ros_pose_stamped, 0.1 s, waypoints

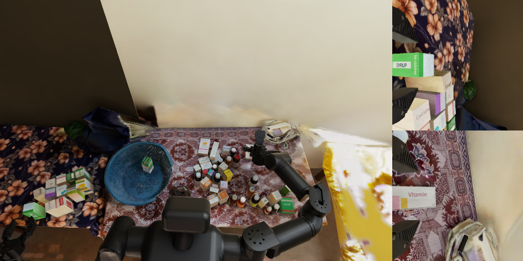R 595 -353 113, 61 -3 -79, -6 -100 -1, 78. L 102 800 138, 88 29 -38, 31 -95 0, 73. Camera -114 -42 1305, 57 3 -82, 6 -100 1
right_pose: {position: {x: 0.5951, y: -0.3529, z: 0.1127}, orientation: {x: 0.945, y: -0.029, z: 0.324, w: 0.006}}
right_gripper: {position: 0.0777}
left_pose: {position: {x: 0.1016, y: 0.7996, z: 0.1384}, orientation: {x: -0.819, y: -0.129, z: -0.551, w: 0.089}}
left_gripper: {position: 0.0726}

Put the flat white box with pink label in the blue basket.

right_pose: {position: {x: 0.6013, y: -0.3541, z: 0.0763}, orientation: {x: 0.949, y: -0.037, z: 0.313, w: 0.009}}
right_gripper: {position: 0.0775}
left_pose: {position: {x: 0.1013, y: 0.8004, z: 0.1378}, orientation: {x: -0.820, y: -0.123, z: -0.552, w: 0.087}}
